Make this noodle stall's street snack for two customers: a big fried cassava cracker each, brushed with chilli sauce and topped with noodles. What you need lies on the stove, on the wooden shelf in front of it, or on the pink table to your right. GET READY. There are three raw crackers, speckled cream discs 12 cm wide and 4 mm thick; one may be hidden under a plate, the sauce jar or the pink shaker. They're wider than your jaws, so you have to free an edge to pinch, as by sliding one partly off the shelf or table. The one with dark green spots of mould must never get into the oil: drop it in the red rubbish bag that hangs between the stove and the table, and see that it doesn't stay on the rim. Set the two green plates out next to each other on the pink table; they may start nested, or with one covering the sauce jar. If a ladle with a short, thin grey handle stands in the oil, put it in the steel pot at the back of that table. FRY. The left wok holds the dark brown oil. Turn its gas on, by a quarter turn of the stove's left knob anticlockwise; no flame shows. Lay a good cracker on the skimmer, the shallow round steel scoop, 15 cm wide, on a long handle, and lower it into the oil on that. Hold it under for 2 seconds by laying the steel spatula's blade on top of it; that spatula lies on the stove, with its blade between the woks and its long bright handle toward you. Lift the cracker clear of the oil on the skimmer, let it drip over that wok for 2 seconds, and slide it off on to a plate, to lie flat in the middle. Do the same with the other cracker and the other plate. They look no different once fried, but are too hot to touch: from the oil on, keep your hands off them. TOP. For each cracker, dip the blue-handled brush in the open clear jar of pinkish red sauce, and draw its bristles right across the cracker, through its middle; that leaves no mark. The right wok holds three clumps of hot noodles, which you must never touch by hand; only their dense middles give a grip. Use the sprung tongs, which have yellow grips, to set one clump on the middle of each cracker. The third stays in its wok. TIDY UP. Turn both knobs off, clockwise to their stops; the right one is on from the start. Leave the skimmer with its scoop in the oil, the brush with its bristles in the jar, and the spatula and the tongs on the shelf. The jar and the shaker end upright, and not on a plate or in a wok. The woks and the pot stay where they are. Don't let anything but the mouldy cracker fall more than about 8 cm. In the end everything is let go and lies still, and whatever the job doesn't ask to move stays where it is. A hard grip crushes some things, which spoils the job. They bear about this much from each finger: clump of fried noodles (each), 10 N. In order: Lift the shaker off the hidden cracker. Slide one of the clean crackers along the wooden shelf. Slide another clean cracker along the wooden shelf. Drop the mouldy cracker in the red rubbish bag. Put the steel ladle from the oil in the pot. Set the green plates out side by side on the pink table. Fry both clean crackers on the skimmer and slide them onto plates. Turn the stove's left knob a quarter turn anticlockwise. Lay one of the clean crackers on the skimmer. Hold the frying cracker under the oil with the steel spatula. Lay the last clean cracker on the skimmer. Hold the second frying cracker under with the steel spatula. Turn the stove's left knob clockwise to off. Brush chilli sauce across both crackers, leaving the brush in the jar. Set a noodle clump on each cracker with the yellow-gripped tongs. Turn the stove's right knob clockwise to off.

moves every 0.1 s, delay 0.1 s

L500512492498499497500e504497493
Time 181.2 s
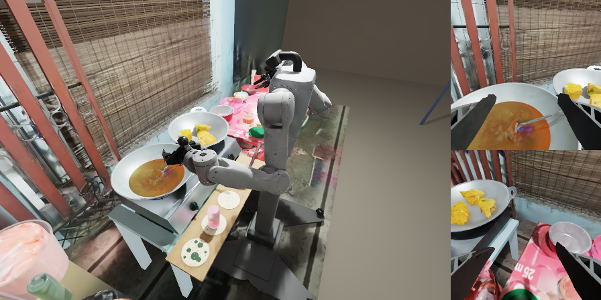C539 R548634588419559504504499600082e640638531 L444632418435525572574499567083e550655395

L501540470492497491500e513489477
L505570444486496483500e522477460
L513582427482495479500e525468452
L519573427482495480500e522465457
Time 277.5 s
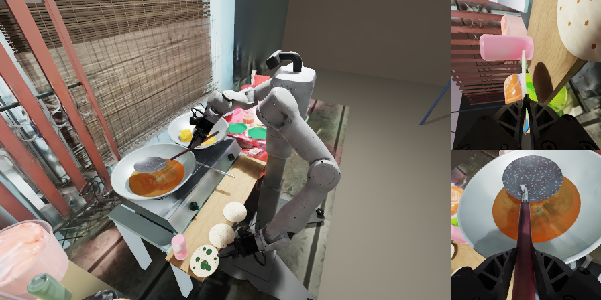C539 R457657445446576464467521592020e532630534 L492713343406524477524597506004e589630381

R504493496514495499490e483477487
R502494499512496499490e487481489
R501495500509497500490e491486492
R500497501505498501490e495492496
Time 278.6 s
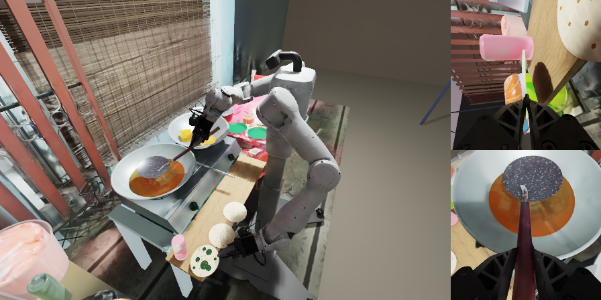C539 R460654443450583477460501592020e525620528 L492713344405524478523597506004e590629381

L503480555503518502498e517486504
L509470574504524503498e524479507
L517462584504528504498e527475508
L524459586504529503498e527472510
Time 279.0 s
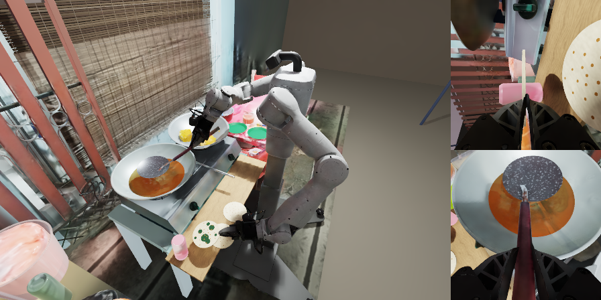C539 R460654443450583477460501592020e525620528 L493704369402520508521598504004e596624383

L529459582503527502498e525470510
L530463570502524501498e521472510
L526471553501519500498e516477508
L516482529500511500498e510485506
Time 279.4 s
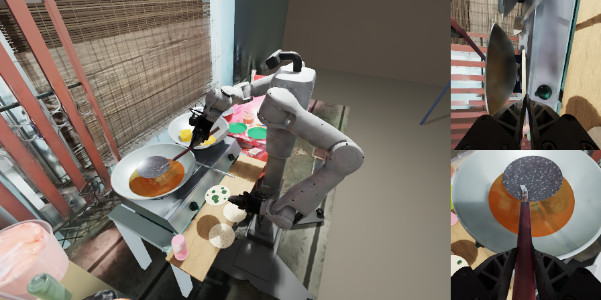C539 R460654443450583477460501592020e525620528 L503689401412517545519598500004e604614386

L507492511500504500498e504493503
L502497502
hold
hold
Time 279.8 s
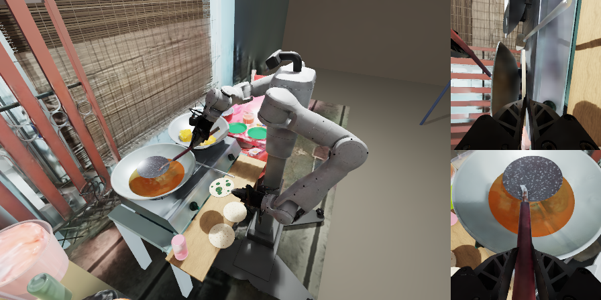C539 R460654443450583477460501592020e525620528 L506686407415517550519598499004e606611387

hold
L497500521500508500498e495503494
L497499572500527499498e481510479
L509494624499549500498e462517463
L535488641495562504498e447520456
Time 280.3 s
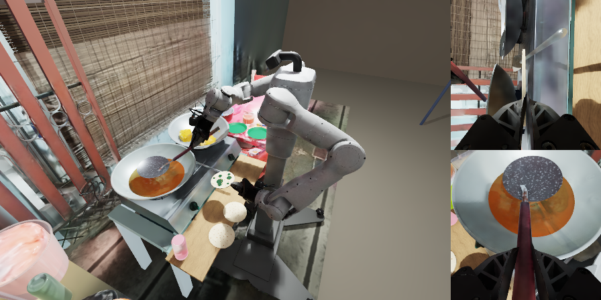C539 R460654443450583477460501592020e525620528 L507687426432520571520598492004e601613382

L558488619490563509498e439518458
L563491579488554512498e444512466
L544494540491535510498e461506479
L518496514497514504498e482502491
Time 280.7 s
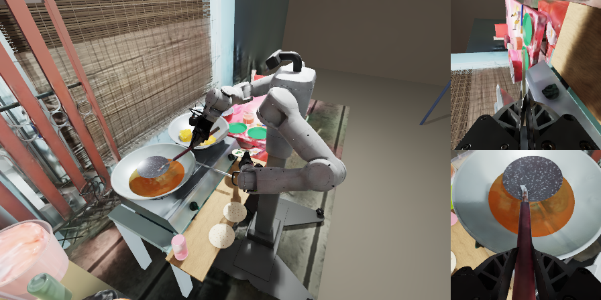C539 R460654443450583477460501592020e525620528 L527684467499530595494595470004e582619368

L504499503500503501498
hold
hold
hold
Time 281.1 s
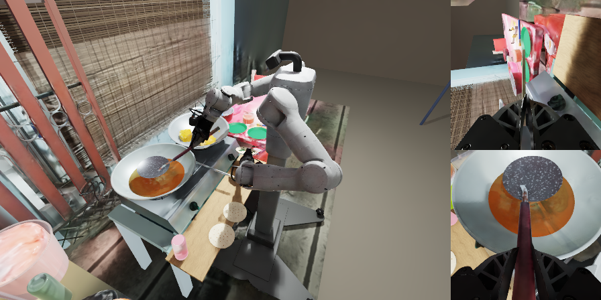C539 R460654443450583477460501592020e525620528 L530683469505531595490595470004e578619366

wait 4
L499501502e500502501
L496502508501498499498e498507503
L491503516502496498498e496514506
L486503524504495497498e493521509
L483503532505494496498e490527512
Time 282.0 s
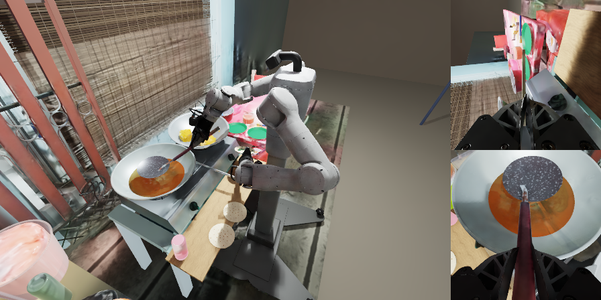C539 R460654443450583477460501592020e525620528 L528684474502529596493595471004e577623367

L482503540505494495498e486532516
L483502548505495494498e482536520
L486501555505497492498e476538523
L491499560505500491498e471538527
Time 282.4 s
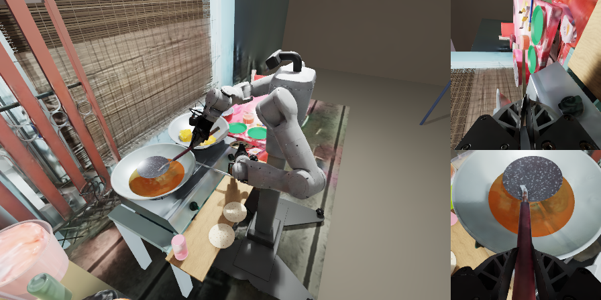C539 R460654443450583477460501592020e525620528 L521686490497524597504597477004e571635374

L497498564503502491498e466537530
L504498566501505490498e461534533
L514498565499509490498e457530535
L521499561497512492498e453525537
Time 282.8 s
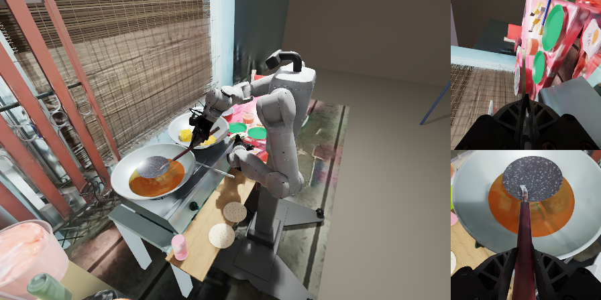C539 R460654443450583477460501592020e525620528 L522688515504522597519596478004e557649385

L528501555494514494498e451519538
L533505546491516496498e451513538
L535509536489518497498e451507538
L534513525487518499498e452502536
